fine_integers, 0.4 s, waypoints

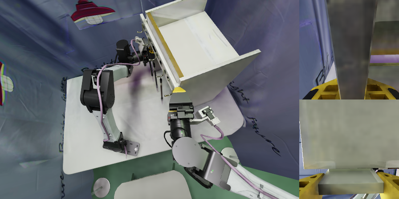R 209 -15 354, 97 23 -2, -2 -1 -100, 61. L 517 125 184, 53 -85 -8, -85 -53 1, 11. Camera 49 -4 734, 32 18 -93, 22 -97 -11
20857,-1477,35384,-13302,10508,-10351,6146,51684,12520,18442,16854,-9300,15449,1107

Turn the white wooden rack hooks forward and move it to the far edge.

21043,-1445,37048,-13217,10296,-10457,5422,51491,13517,19480,16865,-9256,15540,462
